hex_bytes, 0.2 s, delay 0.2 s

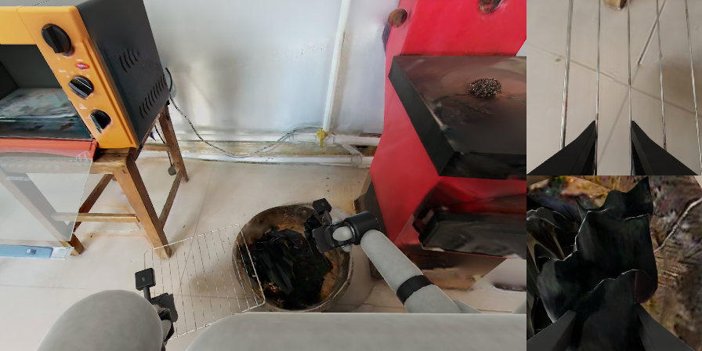R 165 717 436, -24 88 40, 92 9 37, 33. L -294 751 261, -20 80 57, 94 0 33, 26. Base. Camera 865, -1 70 71, 100 1 0

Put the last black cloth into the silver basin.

7F38218D87FA83E7EEFFF800800800800800800FFF800800800
